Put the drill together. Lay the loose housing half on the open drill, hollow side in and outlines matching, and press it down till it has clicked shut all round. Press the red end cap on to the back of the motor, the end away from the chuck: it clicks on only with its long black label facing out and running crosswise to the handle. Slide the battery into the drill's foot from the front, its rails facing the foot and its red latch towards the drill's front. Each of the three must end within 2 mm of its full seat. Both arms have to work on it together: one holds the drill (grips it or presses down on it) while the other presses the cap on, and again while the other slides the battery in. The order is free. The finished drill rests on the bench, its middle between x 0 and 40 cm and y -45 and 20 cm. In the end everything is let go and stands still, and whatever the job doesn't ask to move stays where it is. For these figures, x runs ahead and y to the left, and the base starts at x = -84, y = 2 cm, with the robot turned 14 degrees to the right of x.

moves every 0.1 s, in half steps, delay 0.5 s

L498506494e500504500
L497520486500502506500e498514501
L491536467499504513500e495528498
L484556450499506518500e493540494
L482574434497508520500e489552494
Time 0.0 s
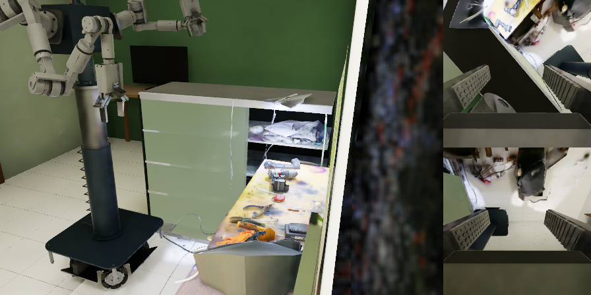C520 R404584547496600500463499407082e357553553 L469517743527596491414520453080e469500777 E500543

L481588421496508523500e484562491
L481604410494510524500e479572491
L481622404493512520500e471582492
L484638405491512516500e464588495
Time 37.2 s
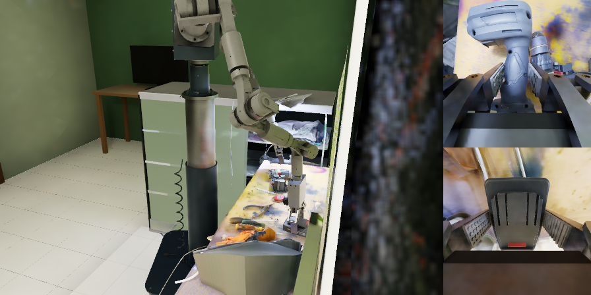C520 R574682527508600499548497588073e518562489 L582672665530595494482499402038e538567737 E500543

R499500514502534504490 L495498486500522500490
R501500514502534504490 L497498482498522498490
R501500514502534502490 L495500484500522498490
R499500516502534502490 L495500484500522500490
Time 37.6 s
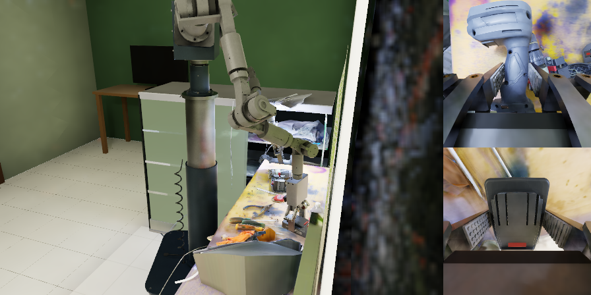C520 R575682529507600499569496573073e517564492 L581671662528595488467498406038e540566738 E500543

R499500514500534502490 L497500484500522500490
R499500514500534502490 L495500484500522500490
R499502516502534502490 L495500484500522500490
R501500516500534502490 L497500484500522498490
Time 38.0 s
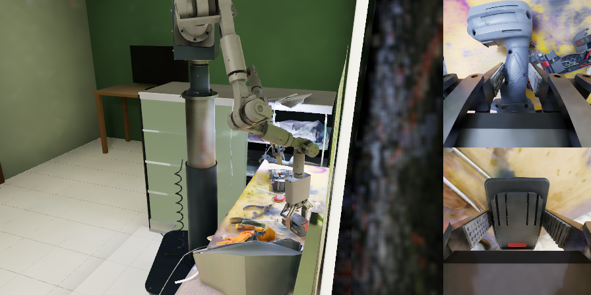C520 R574682532504600499586497552073e516567497 L579671658526595483451498413038e543564738 E500543

R499500514500534502490 L495500484498522500490
R499500516500534502490 L495500486498522500490
R501500514500534502490 L497498486500522498490
R501500516500534502490 L495498484500522500490
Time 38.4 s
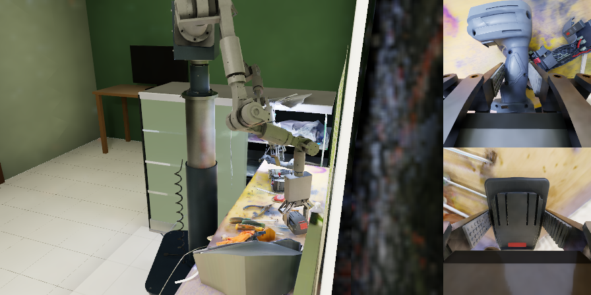C520 R574682534502600498596498527073e515569502 L578671655523595479437498422038e547562738 E500543

R499500514500534502490 L495500482500522500490
R499500514500534502490 L497500484500522498490e511494491
R499502514500534502490e494510534 L495500484500522500490e512492493
R501500516500534502490e494508534 L493500484500520500490
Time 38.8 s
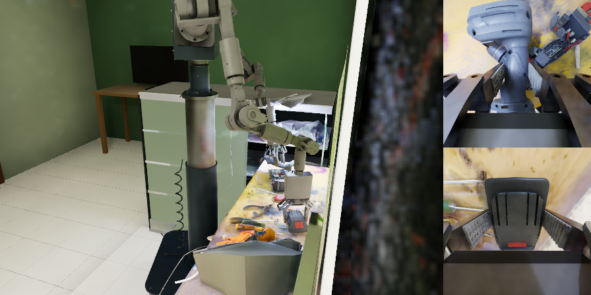C520 R574683537499600498600501500073e515571507 L577671651519595474425498434038e550560737 E500543

R499500518500536502490 L497498482498522498490
R499500514498534502490 L495500484498522500490
R499500514498534502490 L495498484500522500490
R501500516500534502490 L497500484500522500490
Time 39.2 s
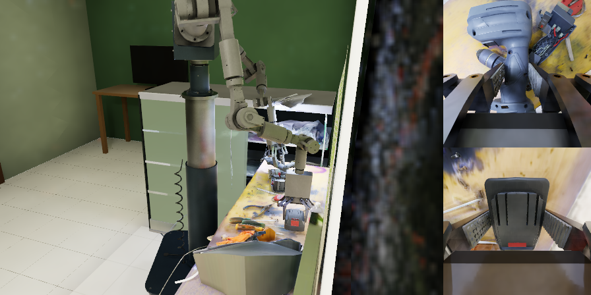C520 R574683539497600497596502473073e514572512 L575671648514595471414497448038e554557735 E500543

R501500516500534502490 L497500482500522498490
R501500516498534502490 L497500486500522498490
R499500516498534502490 L495498484498522500490
R499500516498534502490 L495498484500522500490
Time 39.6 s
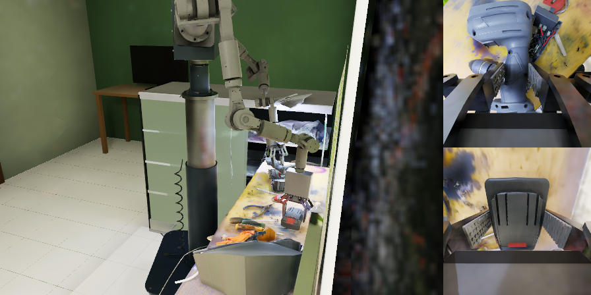C520 R574683542495600497585503448073e514573519 L573671644509594468407497464038e558555733 E500543

R499500514496534502490e511498511 L497500484500522500490
R501500516496534502490e512496507 L497500482500522498490
R503500512498530500490 L497500484500520498490
R501500508500518500490 L497500490500512500490
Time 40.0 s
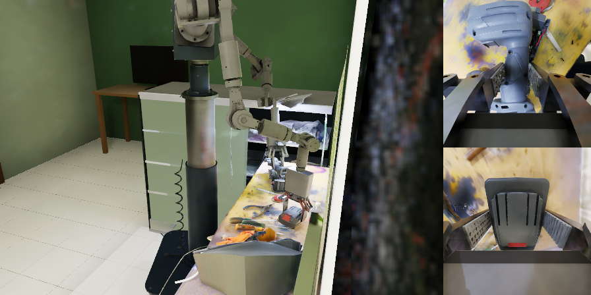C520 R574683545493600498568503427073e515573524 L572671640504594466402497480038e562551728 E500543

R498500506498516502490 L499500492500510500490
R499502508498520502490 L497500488498514500490
R501502510498520500490e510496497 L497500488500514500490
R500500506498512500490e511496489 L499500492500508498490
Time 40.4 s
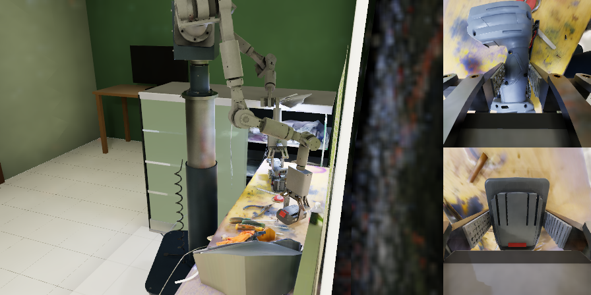C520 R574683548491600497547502412073e517573528 L570671637499594465400497496038e566547723 E500543

R502504502500504500490 L499502492
R502508502500506500490 L496506494500502500490
R500508502 L496506494
R500508502500504500490 L498504494500504500490
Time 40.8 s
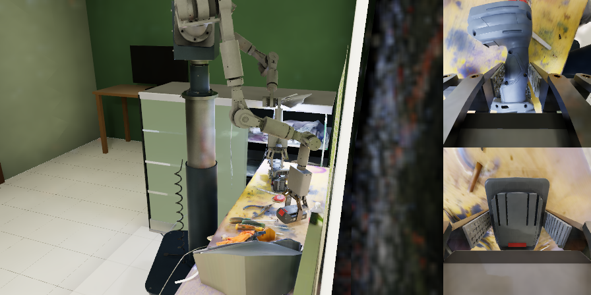C520 R573683550490599498533501406073e518573529 L570671635495594466400497505038e568545719 E500543

R500506502e511496489 L498504494
R500506502500504500490e513494487 L498504494
R500506500 L500502496
R500504500 L498502496
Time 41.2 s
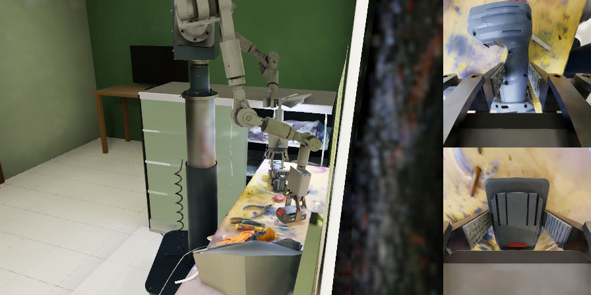C520 R574684549489599497531501405073e519572528 L570671633496594465400498507038e568544716 E500543

R500504502500502500490 L498502496500502500490
R500504500 L498502496
R500504502500504502490e512494493 L500504496
R500504502e514494493 L500504496500502500490
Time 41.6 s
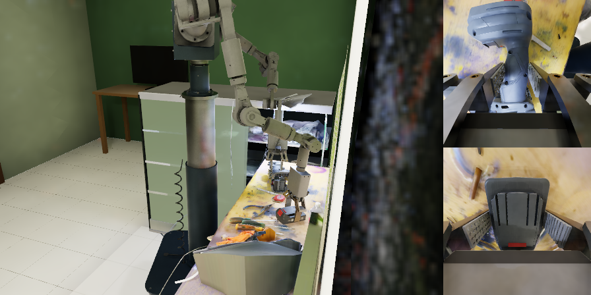C520 R573686550490599498528501404073e520572528 L569672632495594466400498509038e568545715 E500543

R502504500 L498502496
R500504500498502500490 L498502496
R500504502 L498502496500502500490
R500506502500502500490 L500504496
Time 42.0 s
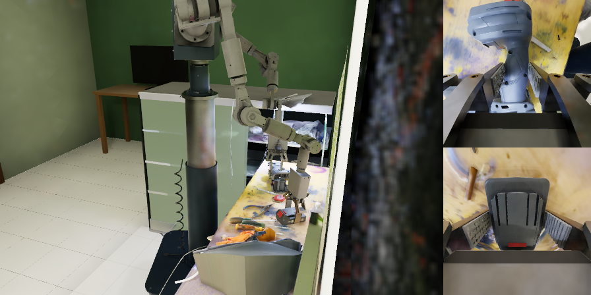C520 R573687551489599498525501403073e521571528 L569673632495594465400498509038e567545713 E500543

R500506502 L500504496
R500502502500502500490e507496490
Re505498488
hold
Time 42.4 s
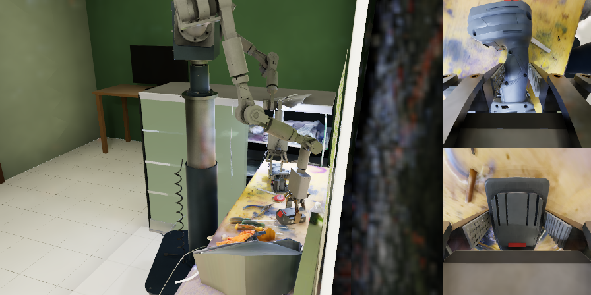C520 R574687550489599497525500403073e523570527 L568673631494594466401498510038e567545712 E500543

hold
hold
hold
hold
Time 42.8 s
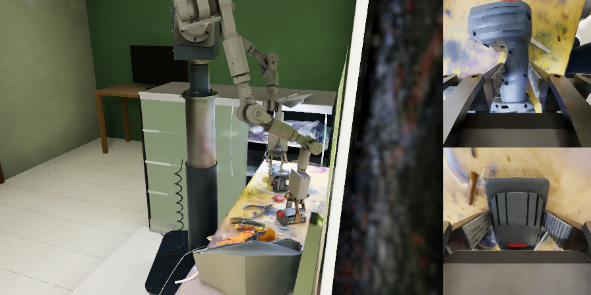C520 R574688551489599498523500403073e524570527 L568674630494594466401498511038e567545711 E500543

L502504496500504500508
L502506494
L504506494500502502500
L502508496
L502508498
L498508500
L498508500
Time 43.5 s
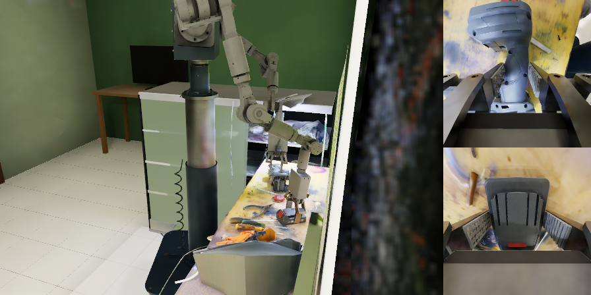C520 R574688551489599498523501403073e524570527 L568674630494594466401498512038e567545710 E500543

L500508500
L500506500
L500504500
L500506500
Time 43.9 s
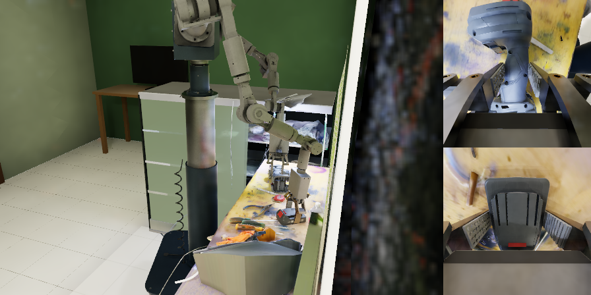C520 R574688551489599498523501403073e524570527 L569675629493594466401497513038e566545707 E500543

L498506500
L498504500
L500504500
L500506500
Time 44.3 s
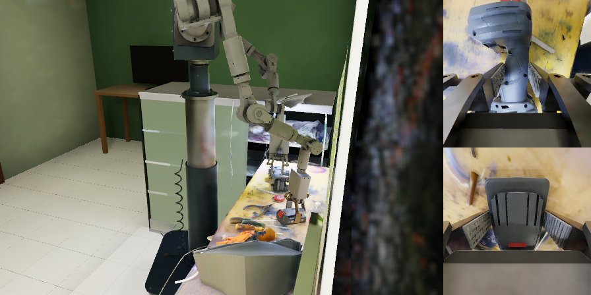C520 R574688551489599498523501403073e524570527 L569677629493594466401497513038e565546707 E500543

L500506500
L500504500
L500504500
L500506500
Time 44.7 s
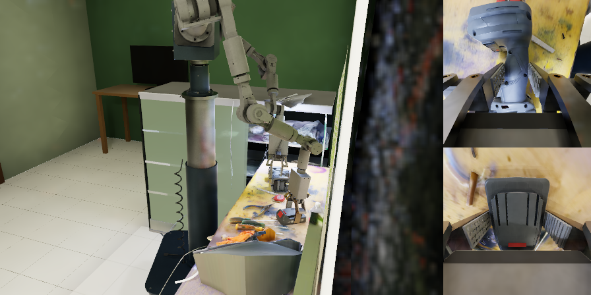C520 R574688551489599498523501403073e524570527 L568678629492594466401497513038e564547706 E500543

L500504500
hold
hold
hold
